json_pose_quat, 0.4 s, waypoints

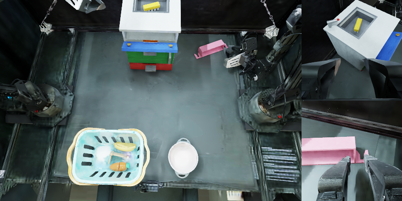R 307 -350 33, 87 36 -33, 38 -92 1, 21. L 229 183 364, 43 -57 -70, -81 -59 -1, 42. Camera -244 3 777, 34 2 -94, 3 -100 -1
{"right": {"position": [0.307, -0.350, 0.033], "rotation": [0.109, -0.800, -0.162, -0.567], "gripper": 0.021}, "left": {"position": [0.229, 0.183, 0.364], "rotation": [0.172, 0.820, -0.420, 0.348], "gripper": 0.042}}

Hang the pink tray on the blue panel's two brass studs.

{"right": {"position": [0.319, -0.342, 0.026], "rotation": [0.114, -0.794, -0.164, -0.574], "gripper": 0.020}, "left": {"position": [0.226, 0.175, 0.359], "rotation": [0.180, 0.820, -0.424, 0.340], "gripper": 0.041}}
